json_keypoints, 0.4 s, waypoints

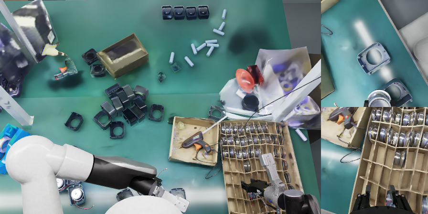R 274 -408 116, 44 24 -86, 21 -96 -16, 39. L 257 -33 100, 6 -19 -98, -87 46 -14, 45. Camera 76 -25 1269, 43 -3 -90, -3 -100 2
{"right": {"points": [220.9, -436.7, 219.7, 268.0, -379.1, 120.9, 280.2, -436.2, 111.3]}, "left": {"points": [250.0, -9.2, 217.1, 228.8, -17.5, 95.0, 285.3, -47.6, 104.3]}}

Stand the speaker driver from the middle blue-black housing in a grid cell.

{"right": {"points": [276.3, -390.8, 227.4, 310.9, -306.9, 143.2, 331.2, -359.3, 121.0]}, "left": {"points": [280.2, -31.9, 230.9, 286.6, -62.8, 112.5, 316.6, -96.3, 133.2]}}
